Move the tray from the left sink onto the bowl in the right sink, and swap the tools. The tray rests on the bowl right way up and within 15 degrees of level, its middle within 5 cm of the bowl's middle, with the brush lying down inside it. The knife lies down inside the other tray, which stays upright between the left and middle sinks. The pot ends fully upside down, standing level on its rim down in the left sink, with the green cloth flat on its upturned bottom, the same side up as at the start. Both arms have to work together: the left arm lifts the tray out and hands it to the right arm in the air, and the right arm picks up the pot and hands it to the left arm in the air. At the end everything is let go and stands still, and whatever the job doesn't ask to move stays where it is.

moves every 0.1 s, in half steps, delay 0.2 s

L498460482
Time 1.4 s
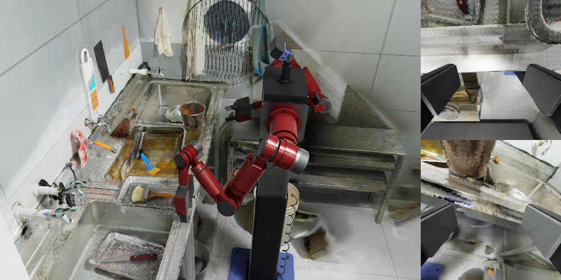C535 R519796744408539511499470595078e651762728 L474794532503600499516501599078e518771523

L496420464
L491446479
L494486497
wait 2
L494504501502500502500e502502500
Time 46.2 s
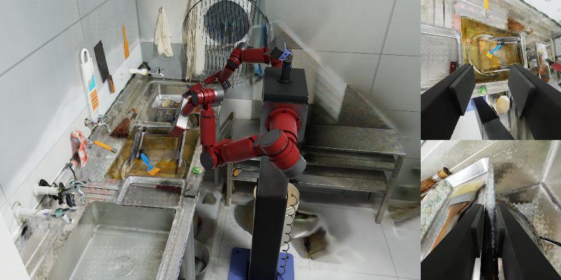C535 R451803811416552485508540591012e532722775 L456731600458579544517459590041e500739557

R515514504e506512503
R504502501
hold
hold
hold
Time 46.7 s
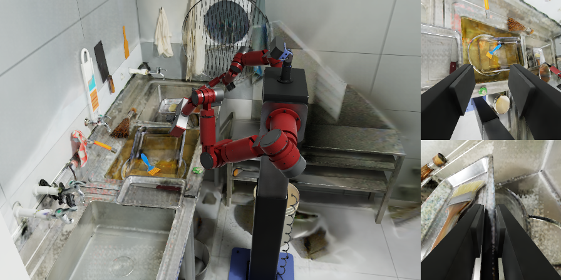C535 R458809813418554481506541591012e536730777 L456731600458579544517459590041e500739557

R500502500
R500504500
R500506500
R500506500
R500506500
R500506500
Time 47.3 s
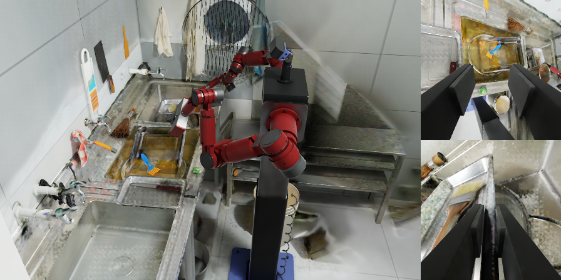C535 R458810813418554481506541591012e536731777 L456731600458579544517459590041e500739557

R500506502
R500504502
R502504500
R500504500
R500506500
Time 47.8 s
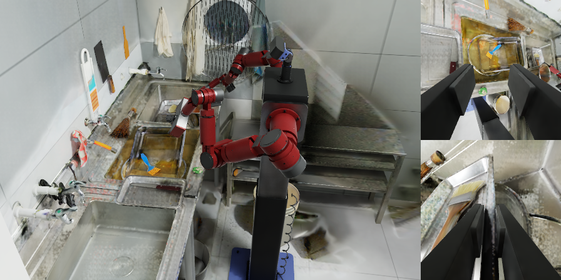C535 R458811813418554481506541591012e537733778 L456731600458579544517459590041e500739557

R500506500
R500506500
R500506500
R500506500
R502504502
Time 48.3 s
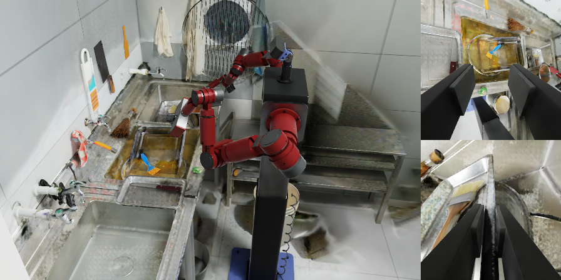C535 R457812813418554481506541591012e538734778 L456731600458579544517459590041e500739557

R502504502
R500506500
R500506500
R500506500
R502506500
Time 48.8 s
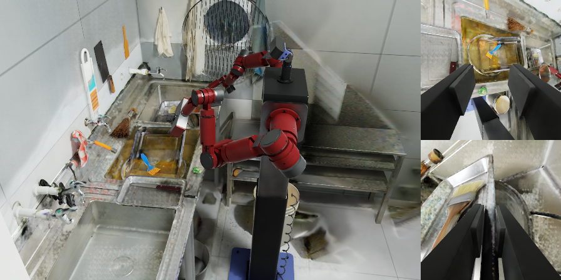C535 R457813813418554481506541591012e538736778 L456731600458579544517459590041e500739557

R500500500
R500500500
hold
hold
hold
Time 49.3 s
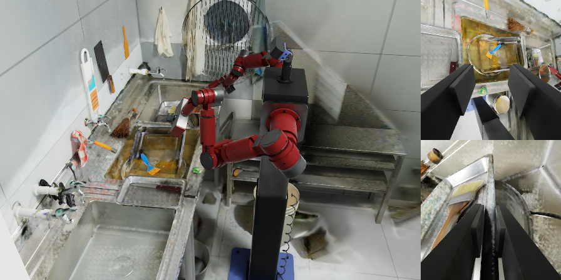C535 R457814813418554481506541591012e538736778 L456731600458579544517459590041e500739557

R500502500500500500528
R500500500500500500528
R500500500498500500516
hold
hold
hold
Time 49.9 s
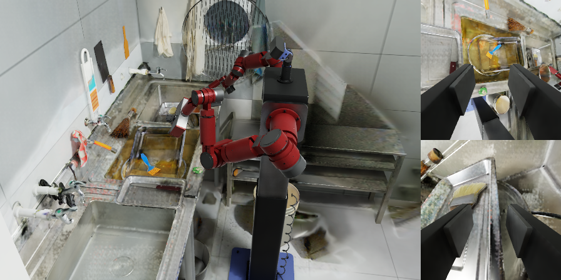C535 R457814813418554480506541591039e538736778 L456731600458579544517459590041e500739557

R507476505
R512456513
R515434492502500500500
R522424467502500498500
R513418438501498490500
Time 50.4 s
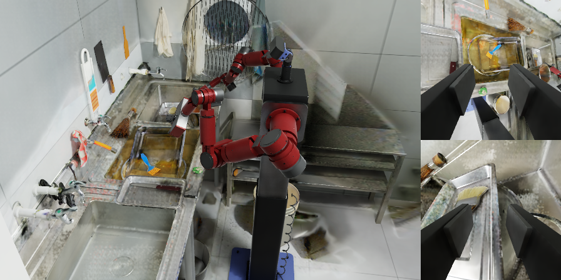C535 R460808813419555481506541591039e537728777 L456731600458579544517459590041e500739557

R515426422504496481500
R512426416505494479500
R512428414507492475500
R513430412507492473500
R513432412509492473500
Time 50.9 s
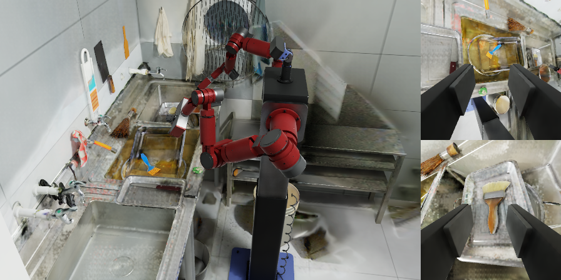C535 R467791795430569481510536593039e529694764 L456731600458579544517459590041e500739557

R514432414508492471500
R515434411508490471500
R516434413509490473500
R514436414509492473500
R514438414509492475500
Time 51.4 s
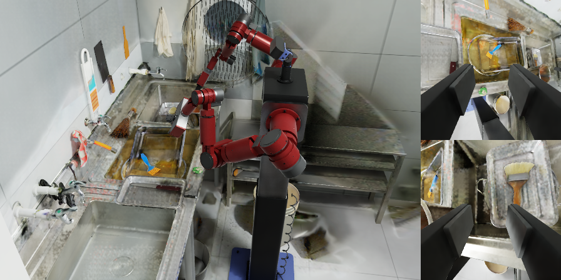C535 R474774772455587482513527596039e530671738 L456731600458579544517459590041e500739557

R514436414507492477500
R513444426506494483500
R511454438505494489500
R504476467503498494500
R497494494
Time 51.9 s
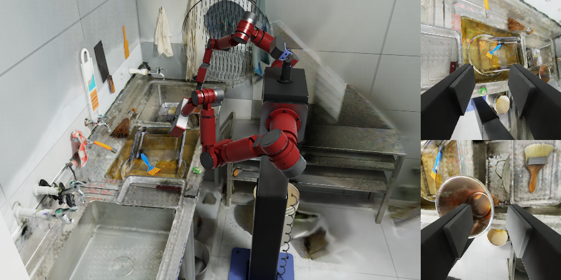C535 R479758750476596485513519597039e537663716 L456731600458579544517459590041e500739557

hold
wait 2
R498518502e495502511
R499556506e488504530
R501590506e478508553
R504600503e476512565
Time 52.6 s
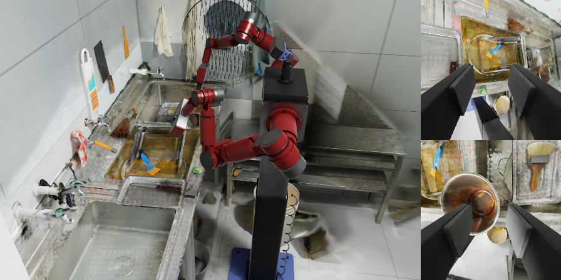C535 R478760748477596487513516598039e537663715 L456731600458579544517459590041e500739557

R506586499e479514561
R503556496e487510542
R501522496e494506519
hold
hold
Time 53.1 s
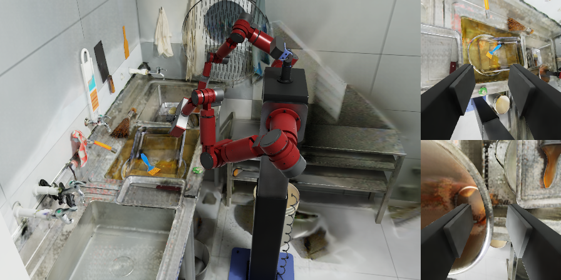C535 R479780749477596486513517598039e533665727 L456731600458579544517459590041e500739557

hold
hold
R500500500500498500460
R500500500500498500460
R500500500500500500479
hold
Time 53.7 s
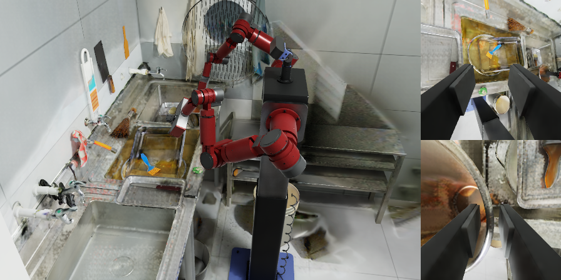C535 R479780749477596486512517598012e533665727 L456731600458579544517459590041e500739557

hold
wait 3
R500482500
R500466498
R495456474
R492452453
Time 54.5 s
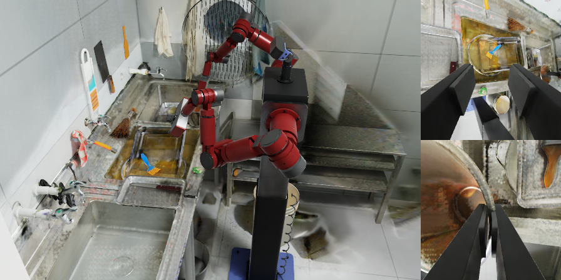C535 R479777749478596486512517598004e534664726 L456731600458579544517459590041e500739557

R488448435
R486444423
R486444419
R486444419
R486446419
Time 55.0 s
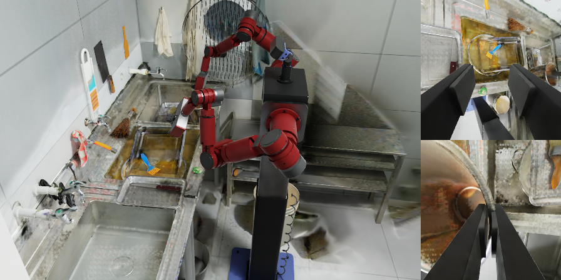C535 R477764733478596486513517598004e541659714 L456731600458579544517459590041e500739557

R486446417
R486444417
R486444419
R486444421
R486444421
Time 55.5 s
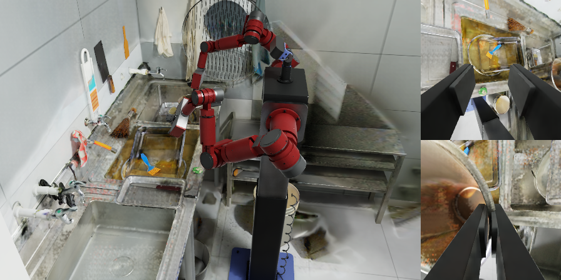C535 R473749710478596486513517598004e549658700 L456731600458579544517459590041e500739557

R487452431
R489460441
R492470455
R494478466e504494503
R496488482e503492508
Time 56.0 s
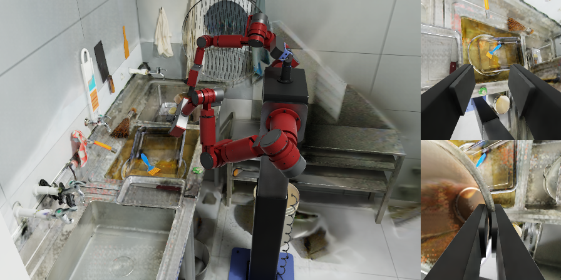C535 R470736692478596486512517598004e552659693 L456731600458579544517459590041e500739557

R500494496
hold
hold
hold
L499500504500502502500e500502500
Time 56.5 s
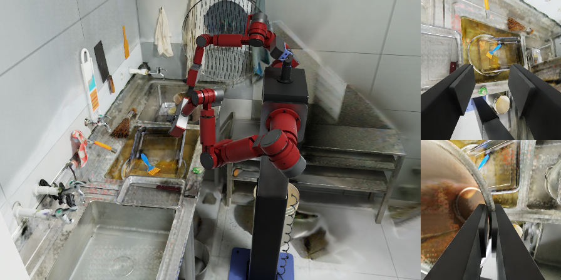C535 R470734688478596486512517598004e553658693 L456731600458579544517459590041e500739557

L496498519500508504500e500502500
L494496537503516506500e500500502
L492496553503522510500e500500502
L490494568504528514500e500500502
L492494580504534516500e500500504
L495494587506536517500e500500504
